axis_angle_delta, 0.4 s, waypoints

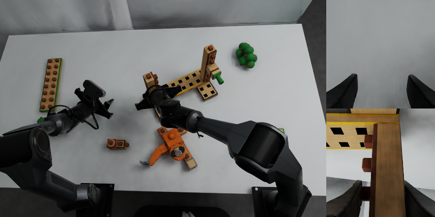R 364 95 112, 65 31 -70, -43 90 0, 43. L 373 300 52, 65 -28 -70, -57 -80 -21, 55. Camera -2 -2 869, 37 8 -93, 2 -100 -8

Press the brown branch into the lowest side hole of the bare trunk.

right position: 0.0 -0.1 -0.2; rotation: -0.35 0.71 -0.61 1.0; gripper: 0.0
left position: -2.0 4.6 -0.4; rotation: -0.09 0.33 0.94 24.3; gripper: 5.4
